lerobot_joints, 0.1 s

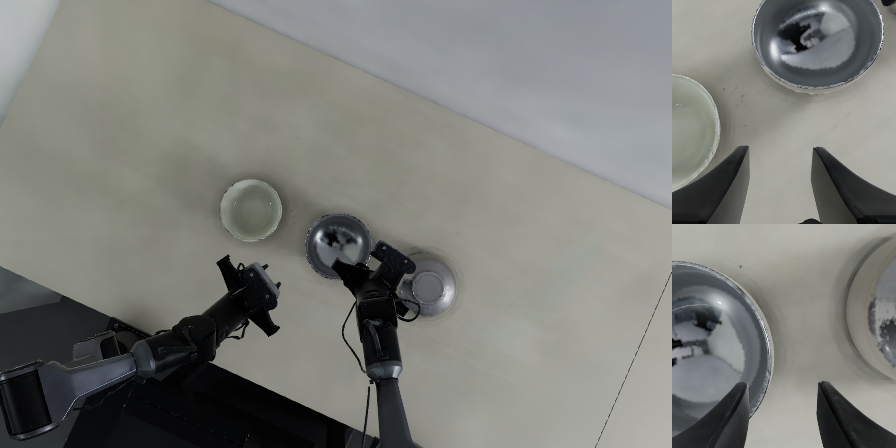R joints 34 108 -74 -2 47 44, 342 -87 107, 22 10 -97, -17 -97 -14, 38. L joints -48 82 -41 36 25 -46, 260 88 144, 54 -22 -81, -51 -85 -11, 35. Camera 373 -3 1327, 3 1 -100, 42 -91 0
{"right_j1.pos": 33.7, "right_j2.pos": 107.7, "right_j3.pos": -73.8, "right_j4.pos": -1.5, "right_j5.pos": 47.0, "right_j6.pos": 44.1, "right_grip.pos": 39, "left_j1.pos": -48.4, "left_j2.pos": 82.3, "left_j3.pos": -41.1, "left_j4.pos": 36.4, "left_j5.pos": 25.4, "left_j6.pos": -46.1, "left_grip.pos": 35}

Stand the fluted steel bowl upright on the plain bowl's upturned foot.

{"right_j1.pos": 35.0, "right_j2.pos": 109.7, "right_j3.pos": -74.9, "right_j4.pos": -0.1, "right_j5.pos": 46.5, "right_j6.pos": 45.8, "right_grip.pos": 39, "left_j1.pos": -47.5, "left_j2.pos": 82.6, "left_j3.pos": -42.4, "left_j4.pos": 40.6, "left_j5.pos": 32.3, "left_j6.pos": -50.9, "left_grip.pos": 37}
